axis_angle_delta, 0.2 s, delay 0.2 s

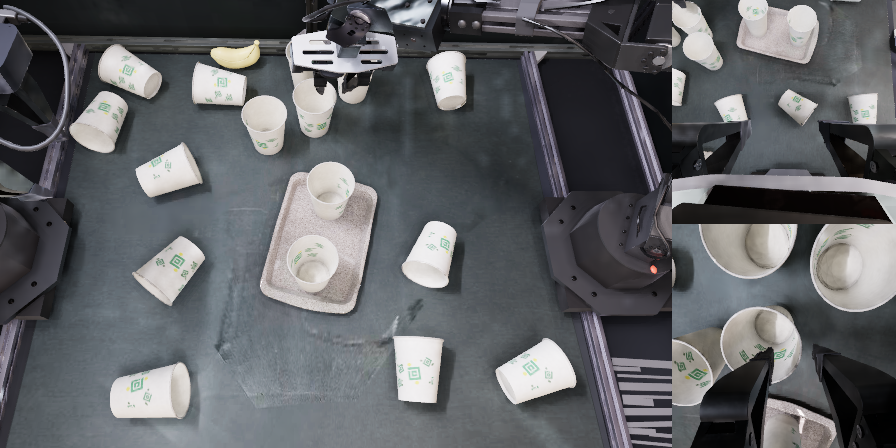R 260 -34 102, 25 14 -96, 12 -99 -11, 29. L 14 272 279, 0 -48 -88, -100 -2 1, 63. Camera -244 0 711, 40 -5 -92, -2 -100 5

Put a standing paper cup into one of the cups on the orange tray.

right position: 0.3 -0.1 -3.7; rotation: -0.49 0.66 -0.57 0.9; gripper: 2.9
left position: 0.0 0.0 0.0
